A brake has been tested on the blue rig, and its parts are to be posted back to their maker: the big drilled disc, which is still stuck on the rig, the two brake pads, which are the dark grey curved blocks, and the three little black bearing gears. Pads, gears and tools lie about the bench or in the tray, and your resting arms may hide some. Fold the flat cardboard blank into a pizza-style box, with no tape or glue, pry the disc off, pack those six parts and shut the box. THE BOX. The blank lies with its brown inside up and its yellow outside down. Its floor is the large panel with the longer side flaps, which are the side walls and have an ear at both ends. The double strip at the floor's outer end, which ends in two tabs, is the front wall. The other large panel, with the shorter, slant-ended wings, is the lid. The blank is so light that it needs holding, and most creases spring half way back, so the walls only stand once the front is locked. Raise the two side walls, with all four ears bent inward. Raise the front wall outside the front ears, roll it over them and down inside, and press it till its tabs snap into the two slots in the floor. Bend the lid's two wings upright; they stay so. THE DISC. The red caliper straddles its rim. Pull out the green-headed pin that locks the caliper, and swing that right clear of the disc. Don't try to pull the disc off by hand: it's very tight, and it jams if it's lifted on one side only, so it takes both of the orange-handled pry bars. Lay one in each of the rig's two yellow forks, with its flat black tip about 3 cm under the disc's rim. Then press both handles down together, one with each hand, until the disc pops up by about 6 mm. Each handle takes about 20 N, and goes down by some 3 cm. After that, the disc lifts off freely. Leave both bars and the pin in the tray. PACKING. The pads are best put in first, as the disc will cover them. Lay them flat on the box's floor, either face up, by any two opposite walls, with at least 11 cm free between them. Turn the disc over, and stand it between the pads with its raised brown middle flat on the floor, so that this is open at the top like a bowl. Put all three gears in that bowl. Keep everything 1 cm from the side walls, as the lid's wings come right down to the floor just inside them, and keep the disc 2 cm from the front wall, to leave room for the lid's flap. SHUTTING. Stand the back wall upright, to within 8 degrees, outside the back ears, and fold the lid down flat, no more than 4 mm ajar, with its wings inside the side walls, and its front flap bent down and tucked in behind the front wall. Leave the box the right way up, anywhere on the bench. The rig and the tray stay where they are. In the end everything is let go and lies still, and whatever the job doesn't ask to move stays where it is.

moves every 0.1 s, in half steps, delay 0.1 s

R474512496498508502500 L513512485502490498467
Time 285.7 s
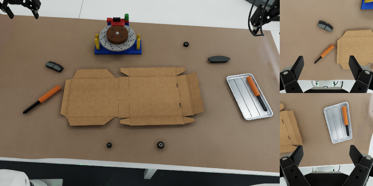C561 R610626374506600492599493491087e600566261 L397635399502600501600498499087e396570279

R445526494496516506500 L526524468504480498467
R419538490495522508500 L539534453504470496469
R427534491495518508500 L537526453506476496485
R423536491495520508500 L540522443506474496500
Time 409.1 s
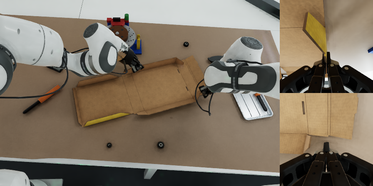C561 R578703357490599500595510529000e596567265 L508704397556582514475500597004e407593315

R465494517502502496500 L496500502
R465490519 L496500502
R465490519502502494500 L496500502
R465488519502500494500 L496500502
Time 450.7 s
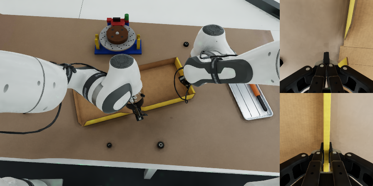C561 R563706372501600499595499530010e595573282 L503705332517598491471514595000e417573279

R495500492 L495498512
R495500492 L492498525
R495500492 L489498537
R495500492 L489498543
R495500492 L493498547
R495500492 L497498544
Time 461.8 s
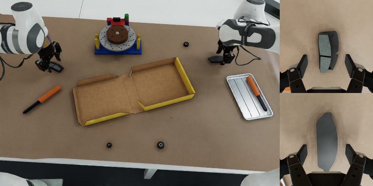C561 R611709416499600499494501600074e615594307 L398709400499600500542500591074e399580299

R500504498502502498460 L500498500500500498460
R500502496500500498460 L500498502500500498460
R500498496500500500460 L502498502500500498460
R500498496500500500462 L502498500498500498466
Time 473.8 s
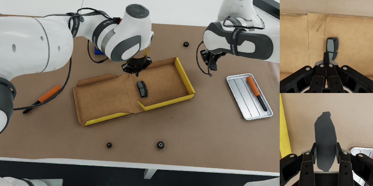C561 R584686392508600503595491530038e598573282 L498687376502600505593497536000e419579292

R426500475 L424472501501484492500
R426500475500506500490 L422470502503482492500
R418500474500506500490 L412468506503480490500
R434502479500506500490 L430472501501484492500
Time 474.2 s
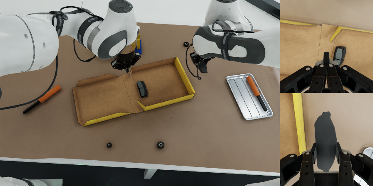C561 R573686388508600503595492531038e595572281 L487685380503600506589494544000e415576289

R430502477502506498490 L426470501503484492500
R428502477502508498490 L424468503503482490500
R418502474502508498490 L416468508505480490500
R436502480502506498490 L432472501503484490500
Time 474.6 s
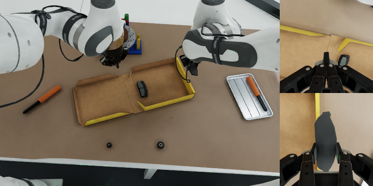C561 R561686384508600502595492531038e593572280 L477683384505599509585491552000e411574285

R447514484502506498490 L428470503503484490500
R455528487502506498490 L426468503503484490500
R455540489502506498490 L416466508505480490500
R464536497502506498490 L434472503503486492500
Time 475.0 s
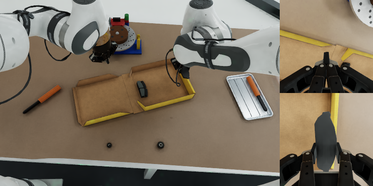C561 R553687380508600502595492531038e591572280 L466680388507599512579487559000e408572282

R470548506504504498490 L432470503503484490500
R479562516506504498490 L430470503503484490500
R483574521506504498490 L420468510505480488500
R485566521506504500490 L436472503503486490500
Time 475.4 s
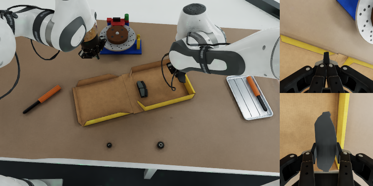C561 R550691378508600501595492530038e590573281 L455678391508598516573484566000e405571279

R487560521504504500490 L432470505505484490500
R490554523506504500490 L430470505505482490500
R492550523506504498490 L422468510505480488500
R492542523506504498490 L438472502503484490500
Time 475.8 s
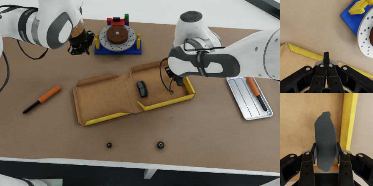C561 R549698378508600500595493530038e590575285 L444675395509598519567480572000e403570277

R493532521506504498490 L436470505505484490500
R492524523506504500490 L434468507505484490500
R492520523508502499490 L425466511507480487500
R494518523508502499490 L440472504505486490500
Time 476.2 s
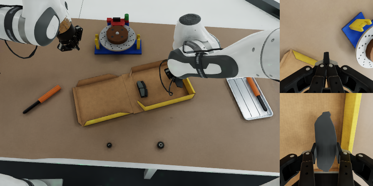C561 R549700378508600500595493530038e590576286 L432672400510597523558476577000e401570276

R493518521506502498490 L436472505505484490500
R495518516 L434470507505484488500
R495514512 L427468511507480487500
R495508510 L442472506505486490500
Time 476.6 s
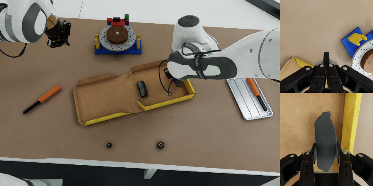C561 R549702379509600502595491529038e590576287 L423670403510596526552472581000e399569275

R497500510 L444470506505486490500
R499496508 L450470506505486490500
R500494504 L450470508505486490500
R500496500 L454470507505488490500
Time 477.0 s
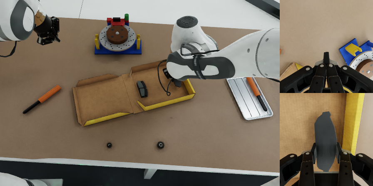C561 R548703381509600503595491529038e590577288 L413668406510595529544469584000e398569275

R502498496 L472474502503492490500
R502498494 L478474502503494492500
R502500494 L484476501503496492500
R502500494 L484476503503496492500
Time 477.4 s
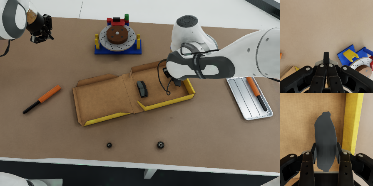C561 R548703381508600503595491529038e590577289 L407667407510595531539468586000e397569275

R502500494 L484476503503496492500
R502498496 L484476503503496492500
R502498496 L486478503503496492500
L486478503501496492500
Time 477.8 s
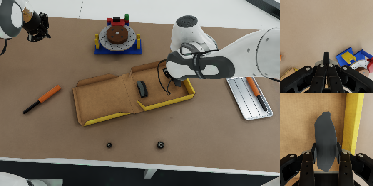C561 R548703380509600503595491529038e590577289 L404666408510594532537466587000e396569275

L488480503502496494500
L494480500502498494500
L500484498502500494500
L504484498502500494500
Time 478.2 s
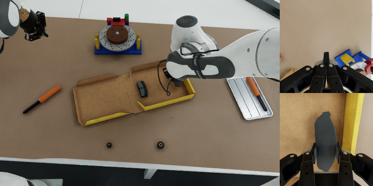C561 R548703380509600502595491529038e590577289 L401665409510594533535465587000e396569275

L504486498502500494500
L504486498502500494500
L504486496
L504488496
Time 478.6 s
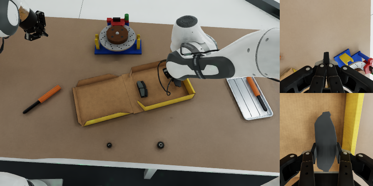C561 R548703380509600502595491529038e590577289 L402665410512593534534465587000e396569274

L504492494
L506496494
L505500492
L503504492
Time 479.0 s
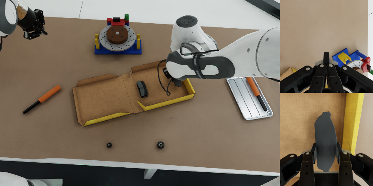C561 R548703380509600502595491529038e590577288 L402663410513593535534463587000e396569274

L502504494
L500504494
L500502496
hold
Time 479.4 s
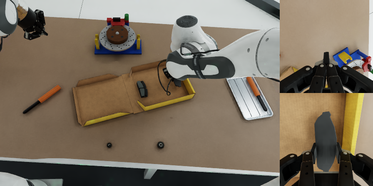C561 R548703380509600502595491529038e590577288 L402663409513593534534464587000e396569274

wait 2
R500510500
R500520500
R500528500
R500538500
R500534502
R498532506
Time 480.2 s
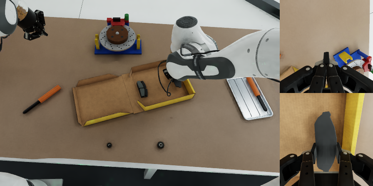C561 R548703379510600502595490529038e590577288 L402663409513593534534464587000e396569273

R497526510
R495524512
R495522512504502504514
R495522512504502504513
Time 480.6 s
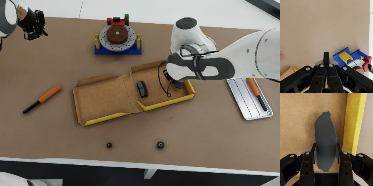C561 R548704379510600501595490529038e590577289 L402663409513593534534464587000e396569273

R497520510504502502513
R501516508502502502508
R502512504
R500508500
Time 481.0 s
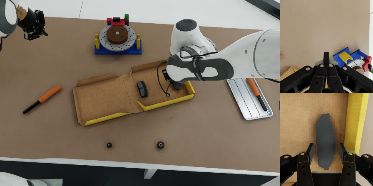C561 R548706380509600503595491528051e590578290 L402663409513593534534464587000e396569273

R500504498
hold
hold
hold
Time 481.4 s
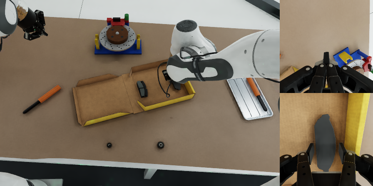C561 R548707381508600503596491528051e590578290 L402663409513593534534464587000e396569273

hold
R500470498
R500440498
R500410498
R502388494
R494374496500498502495
R484370503500494504495
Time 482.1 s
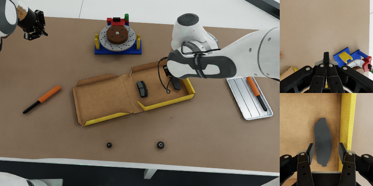C561 R548698383509599506596490527050e590576287 L402663409513593534534464587000e396569273

R467392520507490510495
R455416537511486513500
R447440546513486515500
R440458558517484517500
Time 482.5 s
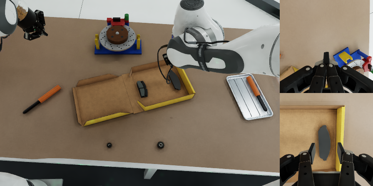C561 R544682389505599514595491528045e590573281 L402663409513593534534464587000e396569273

R437466567519484519500
R433472573522482521500
R446484558515486515500
R446486562515486515500
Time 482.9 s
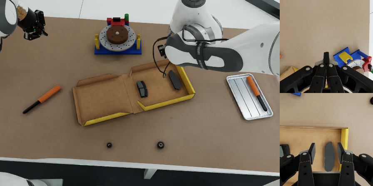C561 R537678397498597525595494532045e589573282 L402663409513593534534464587000e396569273

R443484570517484515500
R438480581521482517500
R451484566517484513500
R449484570517484511500
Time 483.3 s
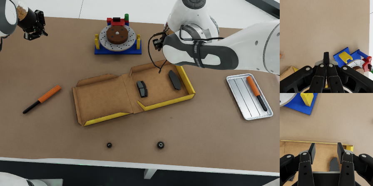C561 R529675405489593535593498536045e589575286 L402663409513593534534464587000e396569273

R445482574519484513500
R438476585523484514500
R451482570519486511500
R449484572519486511500
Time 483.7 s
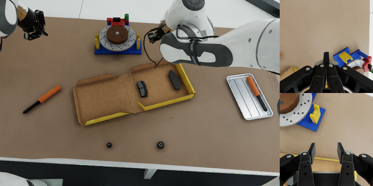C561 R522672414481588543592501540045e588578290 L402663409513593534534464587000e396569273

R447480578521484511500
R440476586525484512500
R453482574521486509500
R451482576521486511500
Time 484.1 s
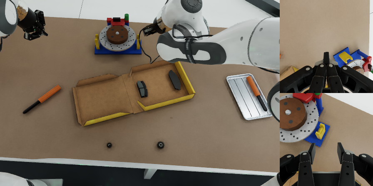C561 R515670423473582551590502545045e587582296 L402663409513593534534464587000e396569273

R450480582523486510500
R442474590527484512500
R453480577523488510500
R452480580523488510500
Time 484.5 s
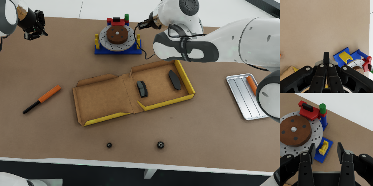C561 R507667434464572559587502550045e585589302 L402663409513593534534464587000e396569273

R450478586525488512500
R445472594529486512500
R456478579523488510500
R454488583523488510500
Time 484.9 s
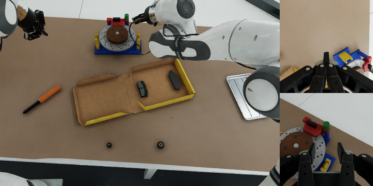C561 R500664443457563565584502554045e583597309 L402663409513593534534464587000e396569273

R450492588523488512500
R447492596525488512500
R460494581521492511500
R467510575515494507500
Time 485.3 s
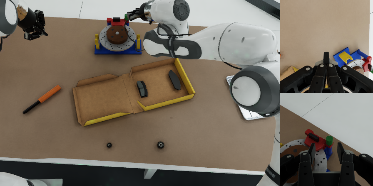C561 R493664450452556567582501558045e581606314 L402663409513593534534464587000e396569273

R476518564512496505500
R480520558510496503500
R484518553508498503500
R489514547506498504500
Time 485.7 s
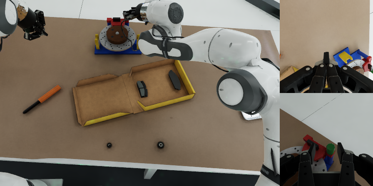C561 R488669457449552569581501559045e578618319 L402663409513593534534464587000e396569273

R495510542
R499508538
R502508534
R504508532
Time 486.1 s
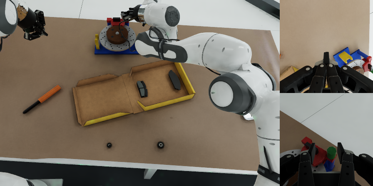C561 R486672459448550569580501559045e576624321 L402663409513593534534464587000e396569273

R504508530
R504506528
R508502524
R510498521
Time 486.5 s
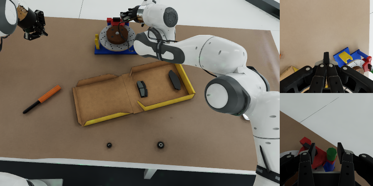C561 R485674461448550569581501559045e574629322 L402663409513593534534464587000e396569273

R511496519
R511494517
R511492517
R511494515
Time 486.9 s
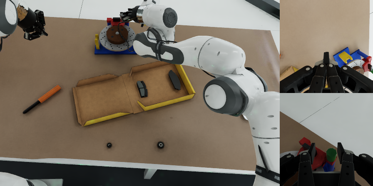C561 R485675461448550570581501559045e574630322 L402663409513593534534464587000e396569273

R511494515
R511498511
R509500507
R504502502
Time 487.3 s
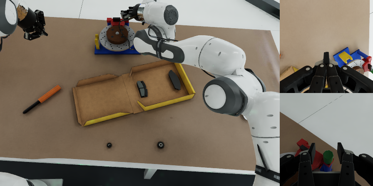C561 R486674463448550570580500560045e574632322 L402663409513593534534464587000e396569273

hold
R498500496
R498498496
R498498496
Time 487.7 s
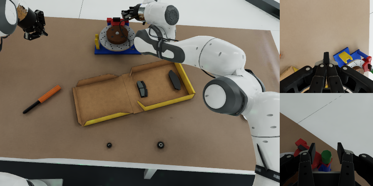C561 R486674464448550569580500560045e574632322 L402663409513593534534464587000e396569273

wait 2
R500510498
R500522498
R500534500
R500542500
R498544502
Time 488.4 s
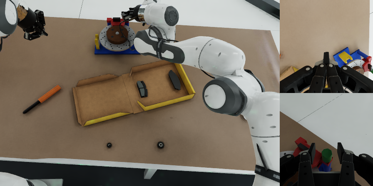C561 R486676463448551569580500560045e574633322 L402663409513593534534464587000e396569273

R498540504
R498524506
R497510508
R495498508506502502500
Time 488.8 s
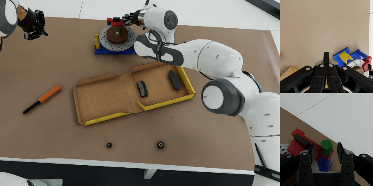C561 R487683463449552568580501560045e574636323 L402663409513593534534464587000e396569273

R492492507506502504500
R492492505506502502500
R494496504506502502500
R496498504504502502460
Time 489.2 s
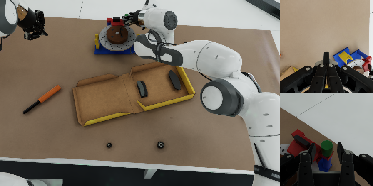C561 R486682463448551568580500560045e573637323 L402663409513593534534464587000e396569273

R500500506504502502460
R502502504502502502460
R502500504500502500472
R500500500498500500477
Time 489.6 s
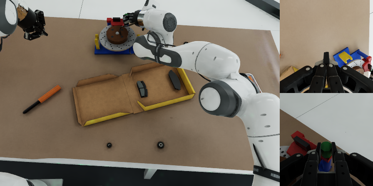C561 R486682464448550570580499560023e573638323 L402663409513593534534464587000e396569273

R502500500498500500477
R502500500498500500477
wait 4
R500488500
R500474500
R500460500
R500448500
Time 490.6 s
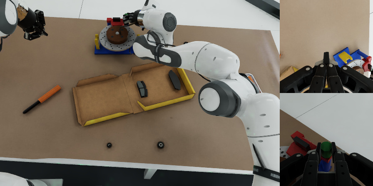C561 R486682464448550570580499560022e573638322 L402663409513593534534464587000e396569273

R500438498
R502434498
R502436494
R501442492
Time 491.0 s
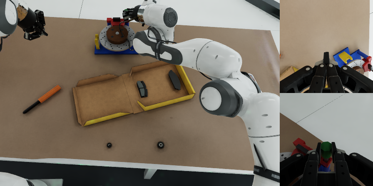C561 R486675465448549570580499560022e573635322 L402663409513593534534464587000e396569273

R503446490
R503450488
R526462474488502497490
R549472460482504495490
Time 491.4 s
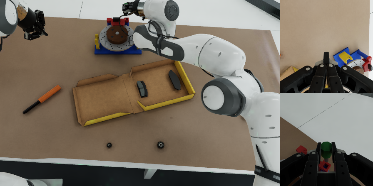C561 R486667465448548571580499559022e573631322 L402663409513593534534464587000e396569273

R572488445477504492490
R591500431473506488490
R600510419471506486490
R579514424475504488490
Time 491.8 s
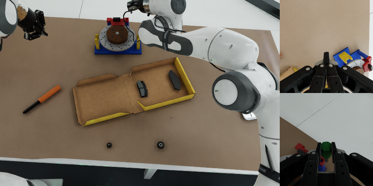C561 R493664463451553569582502557022e578621321 L402663409513593534534464587000e396569273

R579516420475504488490 L525504516
R580518416475504488490 L550506533
R586518412473504488490 L574510547
R571512423477504490490 L563508546
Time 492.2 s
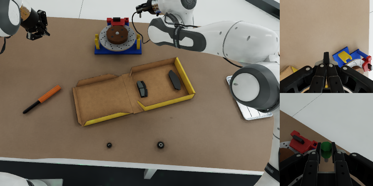C561 R504665457455562565584503555022e585609317 L405664410513593534534464587000e396569275

R575510421477504490490 L566508551
R578510416475504490490 L568508555
R586512412473506488490 L576506561
R573510423479504489490 L564502552
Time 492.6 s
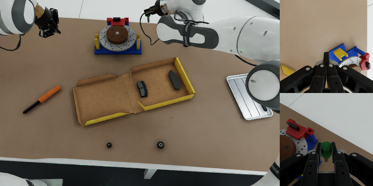C561 R514666451459569559585506552022e591601313 L415666416512593534534464587000e398571281

R577510420479504487490 L566504553
R578512416479504487490 L568504555
R588514412475504488490 L578504559
R573510423481504489490 L564504550
